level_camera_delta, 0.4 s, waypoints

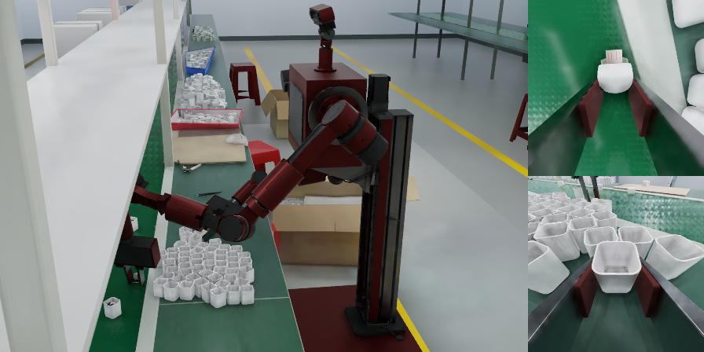R -200 840 1736, -65 46 -61, -68 0 73, 33. L -364 851 1474, 5 97 25, 98 0 -22, 27. Base. Camera 868, 0 34 94, 100 0 0

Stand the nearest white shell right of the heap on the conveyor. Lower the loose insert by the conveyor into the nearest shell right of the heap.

R503476504500499500467 L503455505511471489473 B500500500
